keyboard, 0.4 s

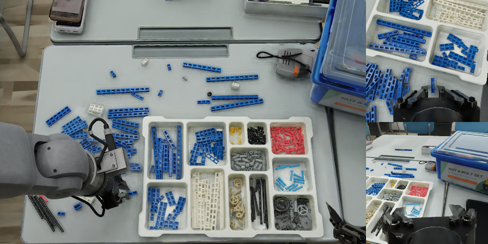R 318 859 193, -23 56 79, 96 2 26, 88. L -121 985 234, 27 96 7, 26 0 -96, 17. Camera 997, 0 93 38, 100 0 0

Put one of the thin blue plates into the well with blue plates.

L> d1 f2 s1 x17
